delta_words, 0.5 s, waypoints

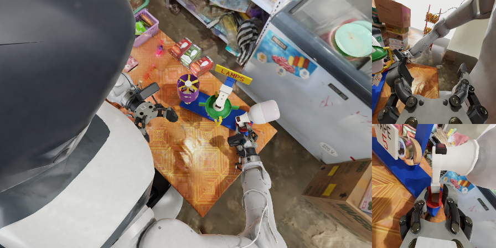R 257 858 244, -11 12 99, 85 -51 16, 34. L -67 633 161, 72 -10 -68, -68 -28 -68, 110. Camera 925, 1 96 28, 100 -1 0

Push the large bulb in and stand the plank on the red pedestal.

R right 3 up 3 near 25 tipaway 0 open 1 L open 1
